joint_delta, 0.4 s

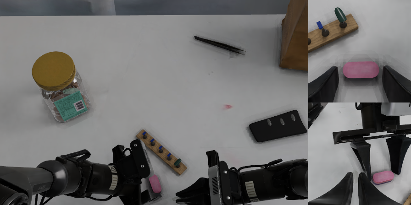R joints 11 112 -38 -78 -57 23, 210 18 81, -7 89 -44, 100 8 1, 6. L joints -14 105 -32 84 -27 -42, 255 90 18, 20 -55 -81, -93 -36 1, 53. Camera -15 21 881, 48 7 -87, 5 -100 -5

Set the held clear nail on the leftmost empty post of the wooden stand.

R500500500500500500497 L521450514556451478501
